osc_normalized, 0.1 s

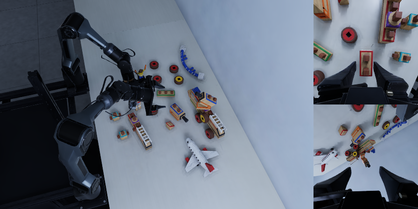R 368 -49 230, 82 7 -57, 22 88 43, 79. L 269 104 61, 9 -25 -96, -95 -31 -1, 49. Camera 180 -662 1129, 15 54 -83, 97 -26 0

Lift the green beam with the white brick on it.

[0.000, 0.000, 0.000, 0.000, 0.000, 0.000, -0.59, 0.000, 0.000, 0.000, 0.000, 0.000, 0.000, 0.02]
